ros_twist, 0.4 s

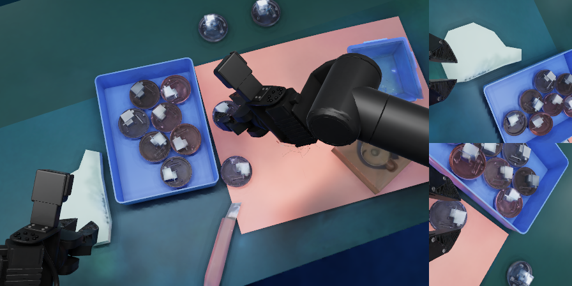R 486 -8 70, 33 40 -85, 77 -63 1, 41. L 236 249 141, 33 -6 -94, -17 -98 0, 25. Camera 148 18 1046, 26 0 -97, 1 -100 0

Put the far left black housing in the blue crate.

right_twist: {linear: {x: 0.023, y: 0.027, z: -0.069}, angular: {x: 0.00, y: 0.00, z: 0.00}}
right_gripper: {position: 0.037}
left_twist: {linear: {x: 0.000, y: 0.000, z: 0.000}, angular: {x: 0.00, y: 0.00, z: 0.00}}
left_gripper: {position: 0.026}
